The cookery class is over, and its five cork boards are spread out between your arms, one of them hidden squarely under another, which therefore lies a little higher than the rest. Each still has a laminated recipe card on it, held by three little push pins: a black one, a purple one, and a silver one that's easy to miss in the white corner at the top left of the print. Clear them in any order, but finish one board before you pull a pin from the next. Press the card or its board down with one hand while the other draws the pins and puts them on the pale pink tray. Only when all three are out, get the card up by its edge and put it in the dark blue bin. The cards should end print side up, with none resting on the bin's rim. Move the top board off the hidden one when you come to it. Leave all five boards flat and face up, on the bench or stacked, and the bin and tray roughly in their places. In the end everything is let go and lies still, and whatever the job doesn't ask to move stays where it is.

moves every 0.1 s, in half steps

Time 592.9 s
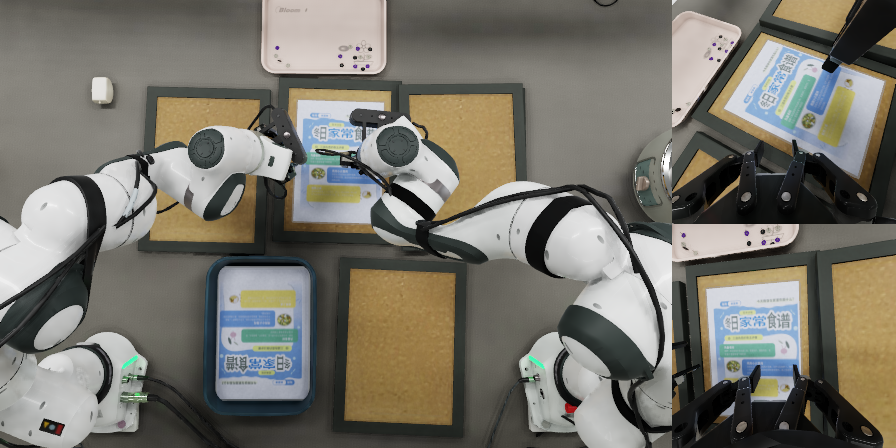C585 R516801310491599511599509494055e594667241 L471807318532593517541503409050e393669248

R530514436492510492500 L468470464512534508500
R528518444492510492500 L470470464512534508500
R524526458494510494500 L466472464512536508500
R518526472496510496500 L466474462514538508500
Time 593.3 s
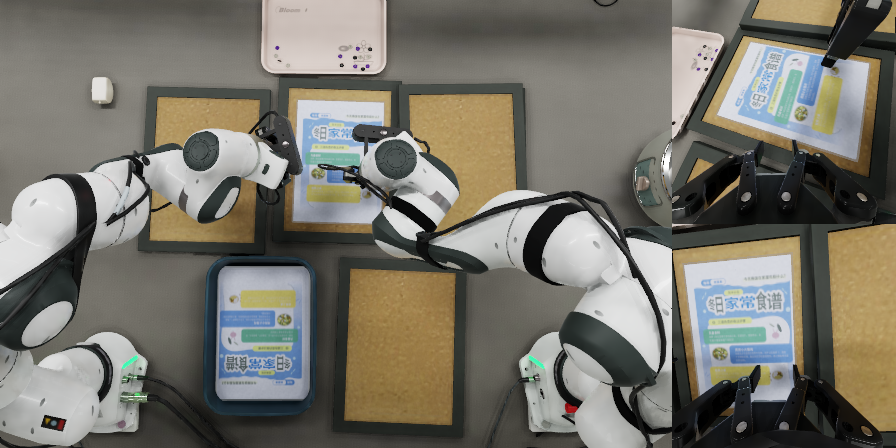C585 R519806302495600507600506493055e594667239 L470807315534593516526507404050e390668248

R514524486498510498500 L466476464512536508500
R508526496500508500500 L466482464512534508500
R502526502502508500500 L466486466512532508500
R500528506502508500500 L468488468512530506500
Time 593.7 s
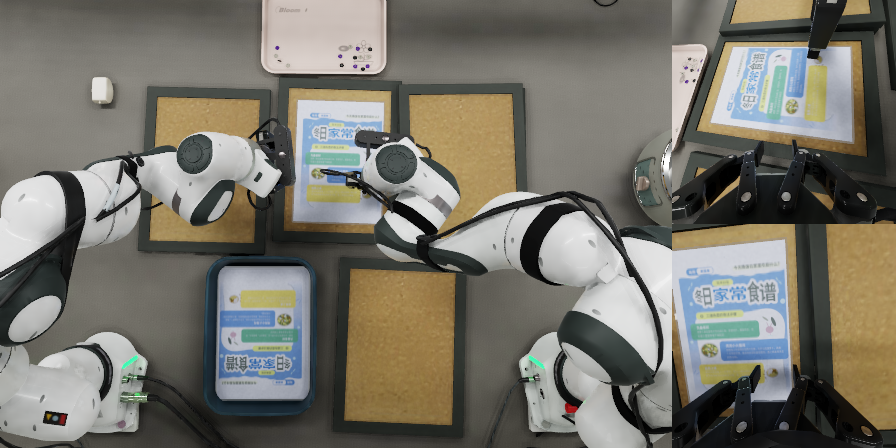C585 R520809299496600505600505493055e593667240 L468807312535593514510511401050e386668249

R498522508502508500500 L472486472510522506500
R498514512504508500500 L476492476508516506500
R498506514504508500500 L480496480506512506500
R498502516504508500500 L482500480506510504500
